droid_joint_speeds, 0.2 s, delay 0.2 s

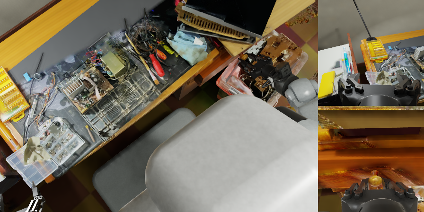R joints 73 -64 -130 82 26 2 -21, 248 -492 -101, 74 0 -67, 1 -100 0, 33. L joints 123 -63 -72 -136 -32 29 23, 296 343 217, 79 -19 -58, -25 -97 -2, 89. Camera 97 18 1266, 14 -11 -98, -61 -80 0

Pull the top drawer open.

[-0.11, -0.04, 0.03, 0.00, 0.01, 0.10, -0.03, 1.00, 0.08, 0.07, 0.00, 0.00, -0.07, -0.04, -0.07, 0.00]
